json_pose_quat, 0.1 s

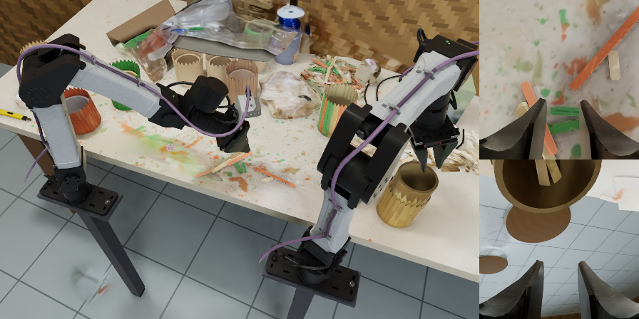R 223 -475 231, 6 -25 -97, 38 -89 25, 25. L 249 -64 97, 42 -71 -57, -87 -50 -1, 24. Camera -362 -270 852, 58 21 -79, 34 -94 0
{"right": {"position": [0.223, -0.475, 0.231], "rotation": [0.128, 0.972, 0.198, 0.007], "gripper": 0.025}, "left": {"position": [0.249, -0.064, 0.097], "rotation": [0.228, 0.764, -0.446, 0.406], "gripper": 0.024}}

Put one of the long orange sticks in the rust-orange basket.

{"right": {"gripper": 0.026}, "left": {"position": [0.245, -0.079, 0.078], "rotation": [0.262, 0.701, -0.559, 0.357], "gripper": 0.026}}
